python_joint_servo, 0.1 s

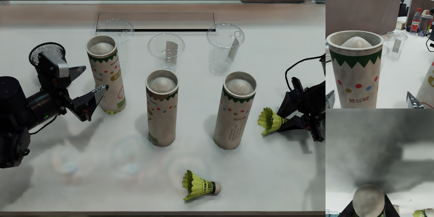R joints -8 139 115 -72 -33 76, 456 -265 14, -3 56 -83, -100 -8 -2, 25. L joints -2 110 51 53 45 0, 478 171 152, 69 -72 -8, -72 -69 8, 81. Camera -4 9 702, 59 1 -81, 1 -100 -1
right.servo_j([-0.139, 2.421, 2.008, -1.248, -0.581, 1.322])
right.gripper.move(0.025)
left.servo_j([-0.028, 1.920, 0.893, 0.924, 0.788, 0.009])
left.gripper.move(0.081)

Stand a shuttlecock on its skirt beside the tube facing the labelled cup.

right.servo_j([-0.134, 2.309, 1.891, -1.200, -0.583, 1.136])
right.gripper.move(0.000)
left.servo_j([-0.135, 1.690, 0.901, 0.554, 0.707, -0.087])
left.gripper.move(0.082)
